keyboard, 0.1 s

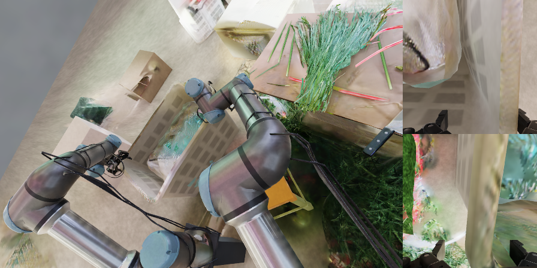R -416 803 676, -9 92 39, -76 -32 57, 87. L -1088 785 461, -10 99 9, -66 0 -75, 88. Camera 1134, -49 73 47, 83 56 0

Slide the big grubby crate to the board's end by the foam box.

R> d2 w2 L> d3 w2 x1
